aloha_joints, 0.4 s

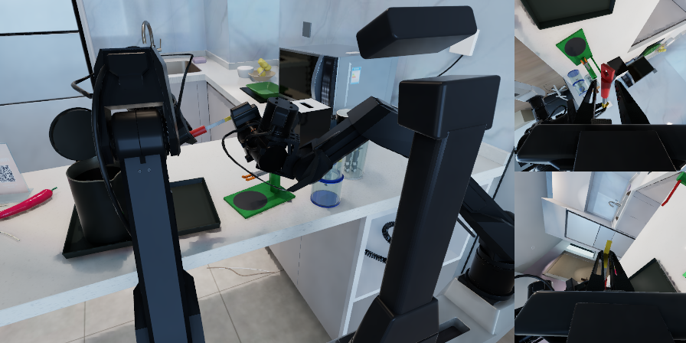R joints 61 137 -97 -58 -62 55, 401 91 272, 100 -3 9, 8 -33 -94, 8. L joints -5 108 -101 43 -31 -100, 417 199 239, 46 -56 -69, 85 7 51, 31. Camera -278 333 533, 80 -34 -49, -39 -92 0
[-0.096, 1.889, -1.758, 0.753, -0.543, -1.752, 0.31, 1.060, 2.397, -1.694, -1.014, -1.091, 0.958, 0.08]

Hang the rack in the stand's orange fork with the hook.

[-0.098, 1.888, -1.752, 0.747, -0.542, -1.756, 0.00, 1.060, 2.397, -1.692, -1.011, -1.094, 0.958, 0.00]
